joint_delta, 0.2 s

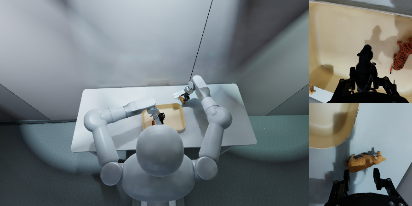R joints 99 24 -128 -41 34 -16 64, 610 -249 112, 15 18 -97, 90 39 21, 42. L joints -106 19 113 -90 -12 -9 -55, 410 -44 132, 5 -31 -95, -24 92 -31, 26. Camera -94 16 1294, 49 -1 -87, -4 -100 -1

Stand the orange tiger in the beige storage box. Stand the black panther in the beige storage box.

R496503500507502514494501 L510474493520508477503474
